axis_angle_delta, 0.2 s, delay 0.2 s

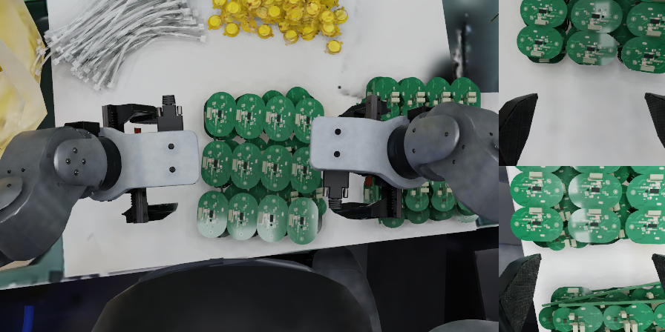R 191 -103 76, 5 45 -89, 99 -12 -1, 82. L 204 74 80, 11 -45 -89, -99 -1 -12, 82. Camera 100 -2 726, 15 -1 -99, -6 -100 0

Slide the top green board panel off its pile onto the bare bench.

right position: 0.9 -0.2 0.3; rotation: -0.62 -0.23 0.75 1.9
left position: 0.4 -0.8 0.0; rotation: 0.40 -0.20 -0.89 2.6
